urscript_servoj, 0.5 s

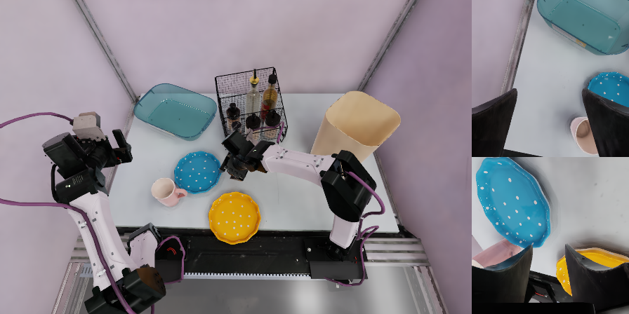R joints 51 107 76 -29 3 74, 261 67 90, 37 37 -85, -30 -82 -49, 42. L joints 33 49 56 -37 21 11, 255 408 274, 89 14 -43, 16 -99 0, 85. Camera -124 8 849, 51 3 -86, 1 -100 -3
servoj([0.8960, 1.8637, 1.3250, -0.4979, 0.0588, 1.2854]) # right
rq_move(129) # right
servoj([0.5844, 0.8552, 0.9803, -0.6372, 0.3707, 0.1966]) # left
rq_move(1) # left

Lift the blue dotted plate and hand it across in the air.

servoj([0.9238, 1.9338, 1.3540, -0.4776, 0.0384, 1.3284]) # right
rq_move(130) # right
rq_move(0) # left
